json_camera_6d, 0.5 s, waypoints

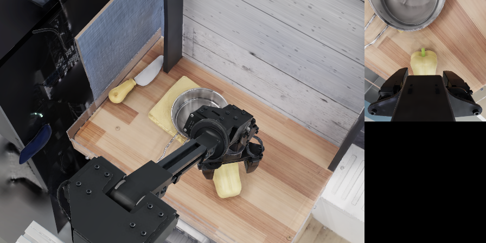R 71 70 873, 1 44 90, 99 -16 6, 51. Camera 866, 0 -45 -89
{"arm": {"position": [0.071, 0.070, 0.873], "rotation": [-0.167, -0.886, 0.433, 0.986, -0.155, 0.062], "gripper": 0.051}}

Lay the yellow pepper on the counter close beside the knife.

{"arm": {"position": [0.071, 0.082, 0.893], "rotation": [-0.168, -0.876, 0.453, 0.986, -0.146, 0.083], "gripper": 0.050}}
